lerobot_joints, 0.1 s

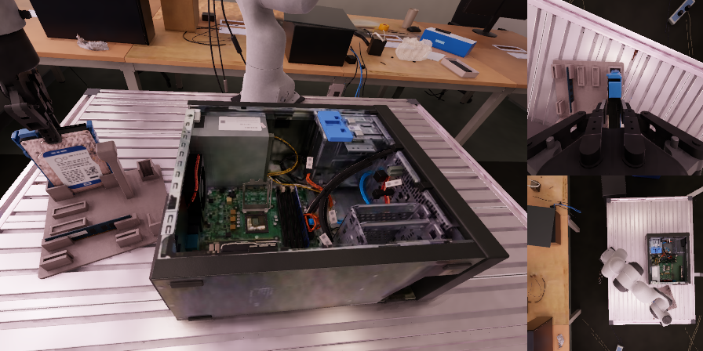R joints 7 10 -9 -126 3 136 -26, 549 -15 162, 0 1 -100, -38 -93 -1, 21. Camera 586 472 445, -56 -40 -72, -65 75 9
{"j1.pos": 7.5, "j2.pos": 9.9, "j3.pos": -9.2, "j4.pos": -126.3, "j5.pos": 2.5, "j6.pos": 136.2, "j7.pos": -26.2, "grip.pos": 24}

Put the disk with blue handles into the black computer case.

{"j1.pos": 7.4, "j2.pos": 9.9, "j3.pos": -9.2, "j4.pos": -126.3, "j5.pos": 2.5, "j6.pos": 136.1, "j7.pos": -26.3, "grip.pos": 0}
